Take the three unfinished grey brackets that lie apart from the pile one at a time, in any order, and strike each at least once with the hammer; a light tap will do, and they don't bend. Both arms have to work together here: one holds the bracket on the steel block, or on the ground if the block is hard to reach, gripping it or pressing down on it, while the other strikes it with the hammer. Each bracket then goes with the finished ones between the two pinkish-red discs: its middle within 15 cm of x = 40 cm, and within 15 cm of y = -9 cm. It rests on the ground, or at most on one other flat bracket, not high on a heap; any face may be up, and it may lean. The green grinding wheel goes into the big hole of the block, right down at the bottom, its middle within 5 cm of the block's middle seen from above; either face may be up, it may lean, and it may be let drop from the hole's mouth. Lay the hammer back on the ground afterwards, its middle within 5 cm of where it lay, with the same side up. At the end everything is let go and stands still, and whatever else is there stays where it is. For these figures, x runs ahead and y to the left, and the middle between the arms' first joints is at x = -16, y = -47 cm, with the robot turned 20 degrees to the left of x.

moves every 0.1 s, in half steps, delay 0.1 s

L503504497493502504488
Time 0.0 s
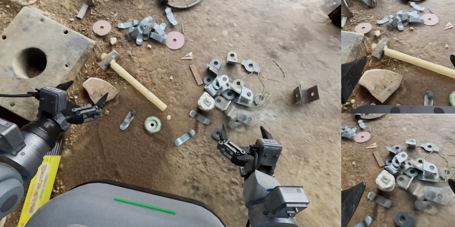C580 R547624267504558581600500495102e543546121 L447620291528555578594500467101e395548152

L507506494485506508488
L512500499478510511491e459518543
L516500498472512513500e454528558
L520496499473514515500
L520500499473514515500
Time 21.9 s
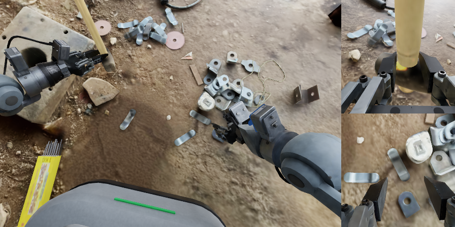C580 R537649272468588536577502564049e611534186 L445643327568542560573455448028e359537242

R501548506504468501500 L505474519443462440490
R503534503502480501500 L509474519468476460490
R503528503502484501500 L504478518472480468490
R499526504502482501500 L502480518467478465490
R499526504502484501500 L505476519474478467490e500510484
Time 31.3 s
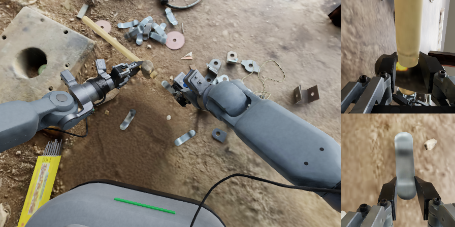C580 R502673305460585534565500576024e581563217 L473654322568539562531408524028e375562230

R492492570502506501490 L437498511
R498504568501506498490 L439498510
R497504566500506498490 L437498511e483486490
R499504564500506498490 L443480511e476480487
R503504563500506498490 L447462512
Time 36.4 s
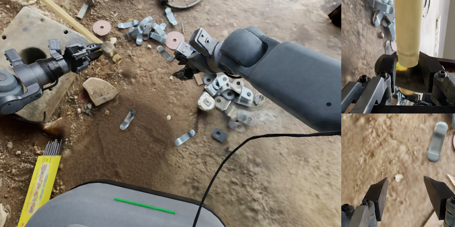C580 R503659318452585522542500591048e584549238 L446640330568540562531408525028e360546229

R518500436502466500500
R515500435500466500500
R514498437500466502500
R516500437500468502500
R517502434500468500500
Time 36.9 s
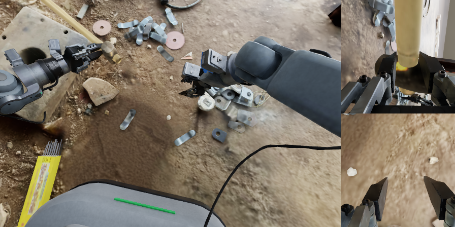C580 R509661299447585505511500599048e591544236 L446640330568540562531408525028e360546229

R515500433502466500500
R515500435502466500500
R515500433500466502500
R515500435500466502500
R517500434500468500500
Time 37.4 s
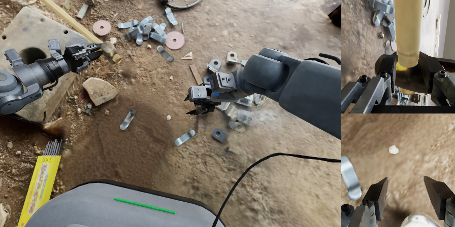C580 R513662283448585491483500599048e594540234 L446640330568540562531408525028e360546229

R514500439500470500500
R505498462500480502500
R506498472500484502500
R508498471502482500500
R507498470500484500500e506502490
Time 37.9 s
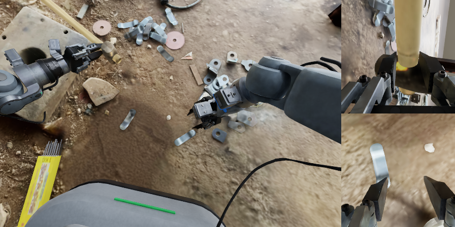C580 R517663270452585480462500592048e596538233 L446640330568540562531408525028e360546229

R502496475500488502500e504504491
R499496486500492502500
R497498488500492502500
R500498490502492501500
R500498490502492501500
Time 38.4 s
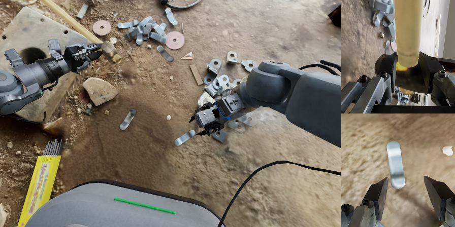C580 R519663265453585475454500589048e597538232 L446640330568540562531408525028e360546229

R499496488500492502500
R501496487500492500500
R500496492
R498496499
R499498502
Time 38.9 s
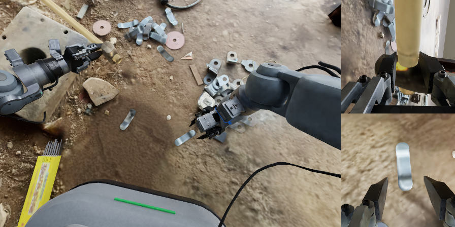C580 R519663262454585473450501587048e596539233 L446640330568540562531408525028e360546229

R499498504
R497498505
R497496503
R497496503
R497496503
R497498503
R497498503
R497496503
R499496502
R497498503
R497498505
R497498505
R491520498500496502500
R486542493500494502500
R485556487
R487558489
R490542494
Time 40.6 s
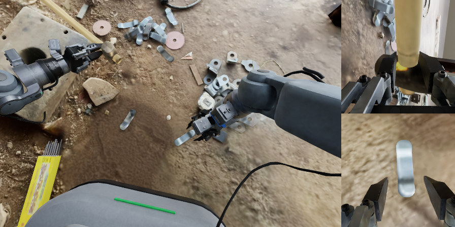C580 R517671261455585472448500585048e593543234 L446640330568540562531408525028e360546229

R491526498
R495512503
R495506503
R496502501502498500460
R496502501502498500460
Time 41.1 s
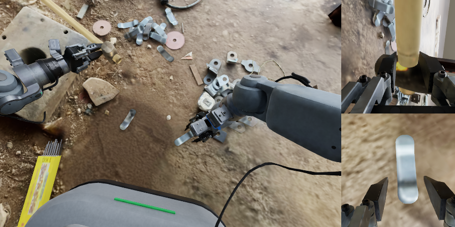C580 R516676261454585473448500585038e589546235 L446640330568540562531408525028e360546229

R500502498500498500463
R500500500500500500478
R500500500500500500478
R500500500500500500478
R500484500
R500468500
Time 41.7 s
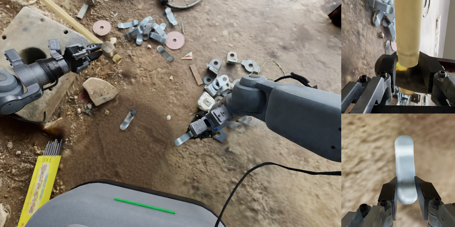C580 R516676260455585472448501585024e590545234 L446640330568540562531408525028e360546229

R497448503
R491438504
R489458507e518488488
R489480507e506500490
R492494502
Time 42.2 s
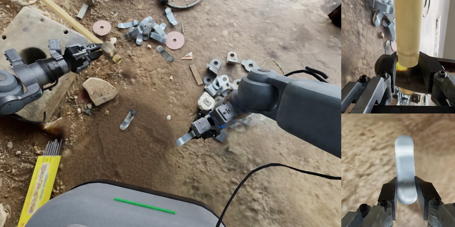C580 R516667260455585472448501585024e595541233 L446640330568540562531408525028e360546229

R497496503
R497498505
R495498505
R497496503
R495496503
R495496503
R495496505
R495496505
R495496505
R497498505
R492498516502512501490 L510502498
R486500528502522500490 L520504497500500498490
R484500539500532500490 L530508495497500497490
R480498546500538502490 L534508494
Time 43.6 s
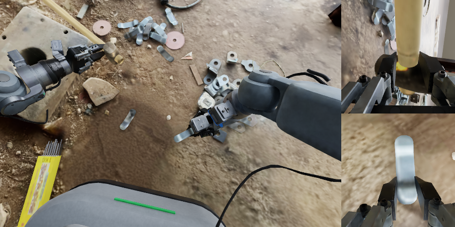C580 R515667263453585477457500590024e595542231 L449641329568539561530408525028e361547229

R482500547500540502490 L536508496497500497490
R482500545500538502490 L542508494
R480500546500538502490 L548508493497502495490
R482500545500540500490 L546510493
R482500545500540500490 L546510495497500497490
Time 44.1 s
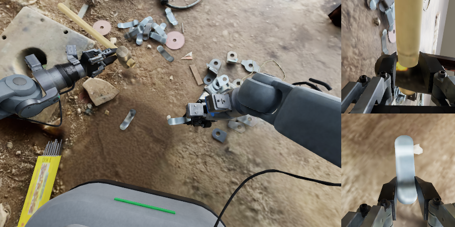C580 R511668275447585495492500600024e595545226 L458643327570539560528408528028e365552229

R478498546502538501490 L544510494497500495490e525528492
R478498546502538501490e491528471 L545512491497500495490e527528492
R478498544500538502490e487532470 L542512494
R476496545500540502490 L542512494497498497490
R476496547500540502490 L546510493497500495490
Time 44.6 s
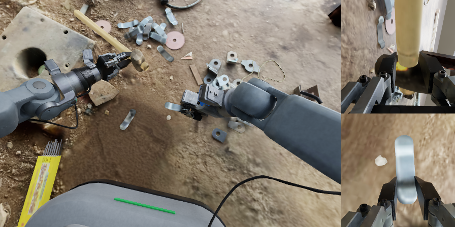C580 R507669288451585516531500595024e593552220 L470646325571538559524408530028e372559228

R476496547500538502490 L548510493
R476498547500538502490 L545512491497500497490
R478502546500536502490 L545512491
R479508542500534502490 L545512489497502497490
R485522532502522501490 L542514488
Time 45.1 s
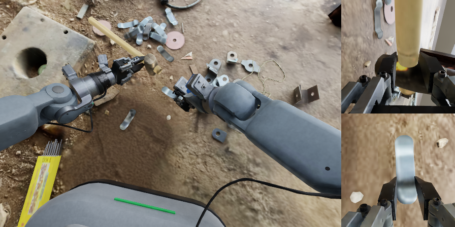C580 R502670300458585532561500579024e587559217 L481650323572536558520408532028e378564228

R491534523500510500490 L539518484e530524489
R499532513 L537516483500500498490e528522487
R502522510 L531516484
R501514504 L523516486
R499510502 L523514484
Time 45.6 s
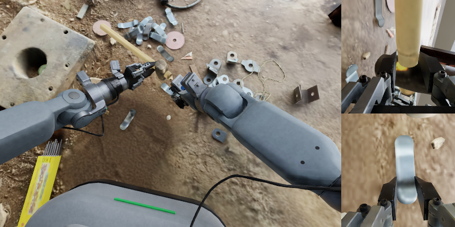C580 R501676302460585534564500577024e581563218 L488653320573536558520408533028e383569227

R498506500 L513532478504500507490
R500504498 L500554475510500514490
R501504498e504492509 L492572467513502522490
R501504498e507492511 L490576465517502529490
R503504497 L498516490508500515490e507506486
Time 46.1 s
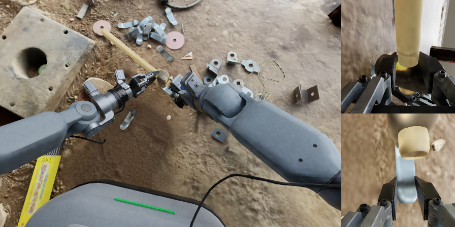C580 R501676303459585534564500577024e581563219 L489663316569538562530408524028e387571226

R503504497 L499480504494500501490e485494489
R503504497 L497454513491502496490
R503504497 L504454518
R503504497 L489460521
R501504498 L462480513
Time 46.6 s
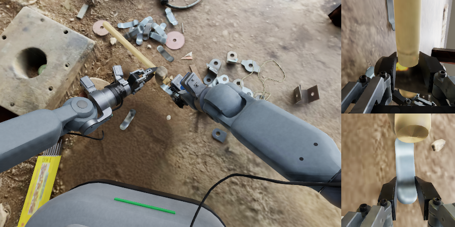C580 R501676303459585534564500577024e581562220 L488658318568540561532408525028e384570225

R499488504 L436490517
R497472513 L435488520
R487466534502504501490 L443486518e477486491
R478464555502506501490 L442488516e479486489
R472478564502506501490e474496545 L439488519
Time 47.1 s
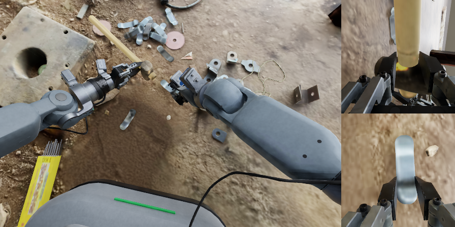C580 R499672307461585534566500575024e580562223 L472655322569540561531408525028e377565224

R472488574502506501490e465498553 L435490520
R478498573502506500490 L437492519
R477500569500508500490 L438492517
R479498567500508500490 L441472518
R480498564502508500490 L445456519
